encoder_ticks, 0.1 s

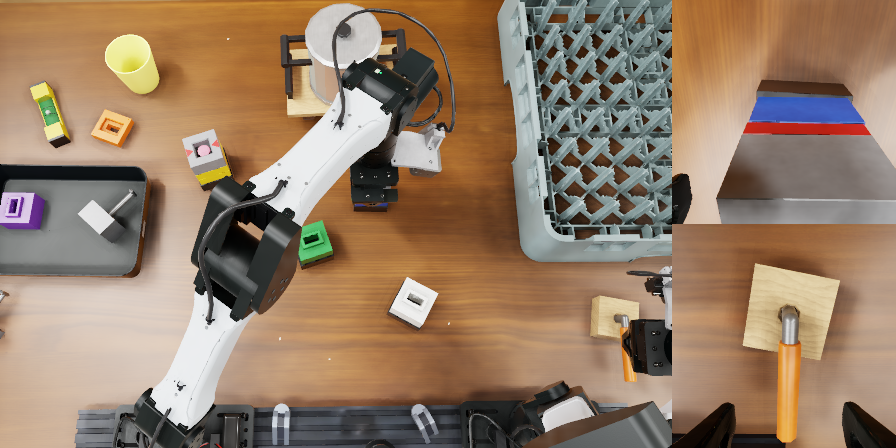R joints -64 66 43 -61 -10 -63, 110 -401 100, 19 1 -98, -1 -100 -1, 54. L joints -35 138 123 -75 -1 52, 376 -28 76, 1 0 -100, -100 -2 -1, 91. Camera 33 24 898, 30 0 -95, -1 -100 -1
1320,2802,2539,1350,1934,1329,54,1645,3613,3451,1189,2035,2643,91

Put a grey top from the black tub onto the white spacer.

1320,2802,2539,1350,1934,1329,54,1640,3607,3574,1090,2041,2646,92
